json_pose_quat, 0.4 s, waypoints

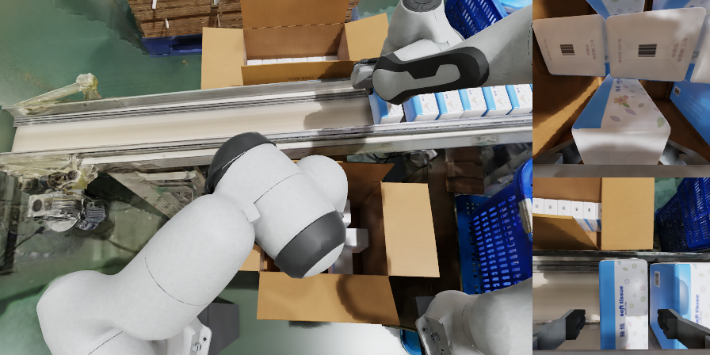R 573 -237 113, -1 -7 -100, 1 -100 7, 78. L 181 15 -175, -38 19 -91, -9 -98 -17, 48. Camera 49 80 906, 35 1 -94, -4 -100 -3
{"right": {"position": [0.573, -0.237, 0.113], "rotation": [0.033, 0.999, 0.007, -0.006], "gripper": 0.078}, "left": {"position": [0.181, 0.015, -0.175], "rotation": [0.090, -0.976, 0.026, 0.196], "gripper": 0.048}}

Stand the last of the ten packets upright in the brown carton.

{"right": {"position": [0.574, -0.238, 0.083], "rotation": [0.032, 0.999, 0.008, -0.003], "gripper": 0.077}, "left": {"position": [0.179, 0.015, -0.218], "rotation": [0.088, -0.976, 0.026, 0.197], "gripper": 0.044}}
